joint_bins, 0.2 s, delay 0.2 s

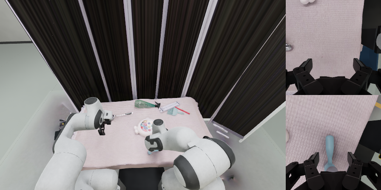R joints 12 -16 9 -171 5 147 41, 266 -154 106, -13 -4 -99, -93 -34 14, 60. L joints 1 -40 0 -153 0 113 45, 334 257 325, 1 0 -100, -100 -1 -1, 85. Camera -128 -24 1159, 69 -2 -72, -4 -100 -1

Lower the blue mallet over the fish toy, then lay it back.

125 152 129 128 123 151 131 180 128 128 128 128 128 128 128 255
